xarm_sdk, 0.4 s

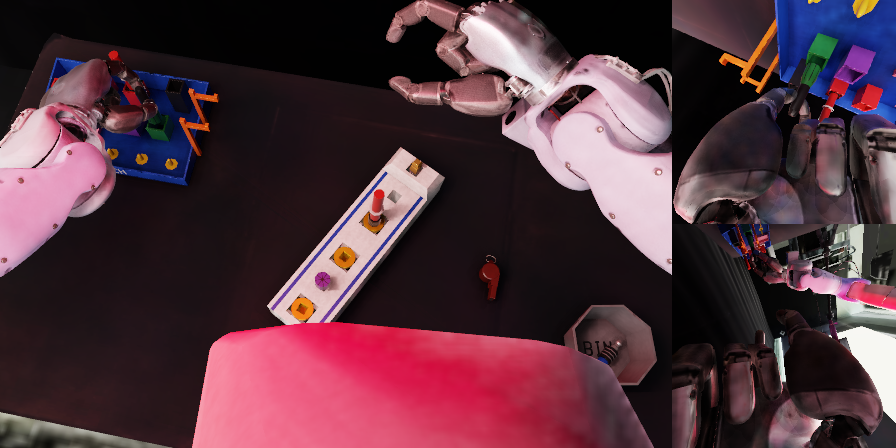R 539 15 298, 6 88 -47, -87 -18 -45, 35, tips -53 -66 200, -49 -110 200, -28 -75 101, -8 -76 93, 11 -84 84. L 578 363 96, 44 -35 -83, 65 76 3, 10, tips -43 86 191, -44 105 191, -28 79 96, -7 80 91, 13 87 82. Camera 172 37 790, 34 4 -94, 13 -99 0
right.set_servo_cartesian([538.6, 15.5, 297.8, -135.9, 49.5, -42.2])
right.set_gripper_position(318)
right.move_thumb(-53.1, -66.1, 199.9)
right.move_index(-49.1, -110.1, 200.1)
right.move_middle(-28.2, -74.6, 101.0)
right.move_ring(-8.3, -75.7, 92.6)
right.move_little(11.3, -83.8, 83.7)
left.set_servo_cartesian([577.7, 362.8, 96.4, 178.0, 34.2, 138.0])
left.set_gripper_position(87)
left.move_thumb(-43.2, 86.3, 190.7)
left.move_index(-43.6, 105.4, 191.1)
left.move_middle(-27.6, 78.8, 96.4)
left.move_ring(-6.8, 80.0, 90.6)
left.move_little(12.5, 86.6, 82.0)

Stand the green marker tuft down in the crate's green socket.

right.set_servo_cartesian([538.7, 15.4, 298.1, -135.8, 49.6, -42.2])
right.set_gripper_position(343)
right.move_thumb(-53.1, -66.2, 199.9)
right.move_index(-49.0, -109.9, 200.0)
left.set_servo_cartesian([577.8, 362.1, 89.4, 178.0, 34.2, 138.0])
left.set_gripper_position(0)
left.move_thumb(-43.5, 85.6, 191.1)
left.move_index(-43.6, 105.5, 191.1)
